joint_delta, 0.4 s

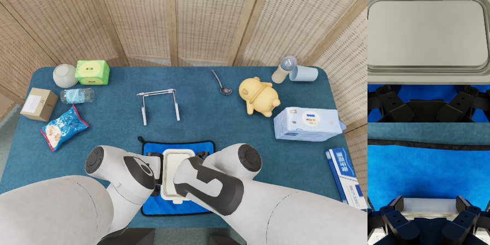R joints -10 10 41 -155 51 165 19, 343 -25 49, -4 34 -94, -99 -12 0, 85. L joints -18 4 -4 -160 -80 158 94, 328 98 44, 4 -42 -91, -100 -10 0, 85. Camera 239 8 849, 36 4 -93, 11 -99 0

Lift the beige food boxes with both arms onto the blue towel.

R494510501501509507483500 L501510500504483501521500
